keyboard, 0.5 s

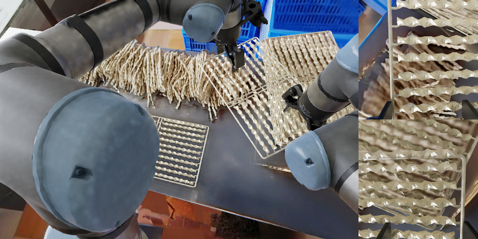R 255 600 270, -2 100 8, 42 8 -91, 88. L 91 597 502, 10 100 -2, 42 -6 -91, 88. Camera 757, -10 89 45, 99 11 0

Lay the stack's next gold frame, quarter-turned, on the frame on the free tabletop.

R> a16 r1 s2 q3 x1 L> a26 f1 s10 q3
